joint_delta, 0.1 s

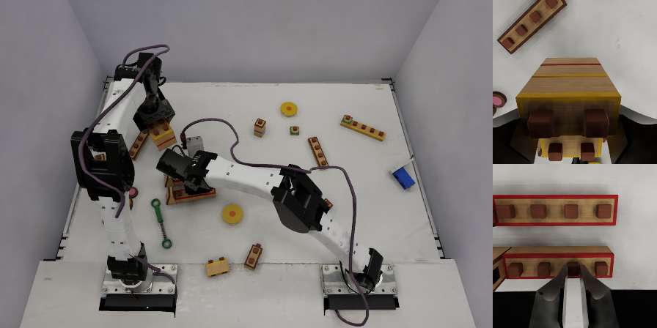R joints 64 140 121 -52 25 54, 262 157 52, 49 9 -87, 19 -98 0, 13. L joints -4 117 106 -61 -13 -33, 439 294 139, 30 21 -93, 57 -82 0, 63. Camera -167 21 965, 49 -1 -87, 0 -100 1

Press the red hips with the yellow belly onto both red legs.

R501501498506499498487 L500500500500500500459
